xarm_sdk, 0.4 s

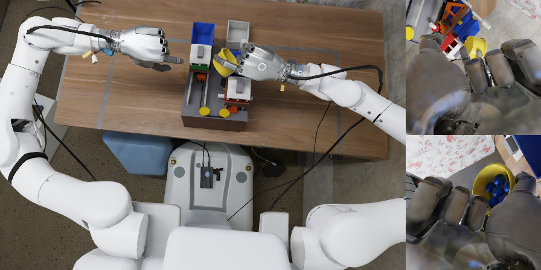R 483 -4 342, 59 56 -57, -6 -68 -73, 68, tips -71 -123 238, -69 -207 238, -29 -143 139, -8 -144 134, 11 -149 126. L 455 158 356, 32 -45 -83, 18 -84 52, 36, tips -66 144 221, -65 190 222, -33 153 124, -12 156 120, 8 161 112. Camera 107 43 1037, 20 2 -98, 8 -100 0
right.set_servo_cartesian([483.5, -3.8, 342.0, -128.1, -21.7, -30.3])
right.set_gripper_position(609)
right.move_thumb(-70.8, -122.6, 237.7)
right.move_index(-68.9, -207.3, 237.9)
right.move_middle(-29.1, -142.9, 139.1)
right.move_ring(-8.3, -143.5, 134.2)
right.move_little(11.3, -148.8, 126.0)
left.set_servo_cartesian([454.9, 158.4, 355.6, 148.2, -11.0, 18.7])
left.set_gripper_position(319)
left.move_thumb(-66.1, 144.2, 221.0)
left.move_index(-64.9, 189.9, 222.4)
left.move_middle(-32.9, 153.4, 123.6)
left.move_ring(-11.7, 155.8, 120.1)
left.move_little(8.2, 161.3, 112.3)

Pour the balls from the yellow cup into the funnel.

right.set_servo_cartesian([488.6, -12.1, 340.0, -121.4, -9.2, -31.9])
right.set_gripper_position(212)
right.move_thumb(-70.8, -122.5, 237.7)
right.move_index(-69.0, -207.5, 237.9)
right.move_little(11.3, -148.9, 126.0)
left.set_servo_cartesian([454.9, 158.4, 355.7, 148.3, -11.0, 18.7])
left.set_gripper_position(341)
left.move_thumb(-66.1, 144.3, 221.0)
left.move_index(-64.7, 189.5, 222.3)
left.move_ring(-11.7, 156.0, 119.8)
